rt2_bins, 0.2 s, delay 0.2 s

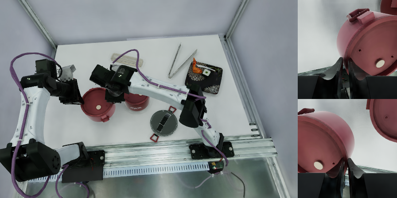R 220 142 184, 36 27 -89, -2 -95 -30, 9. L 227 285 187, 35 -27 -90, -3 -96 28, 11. Camera -151 -8 888, 46 -2 -89, -7 -100 -2

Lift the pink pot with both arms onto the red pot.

0 141 102 140 128 129 129 255 142 101 140 128 128 128 255
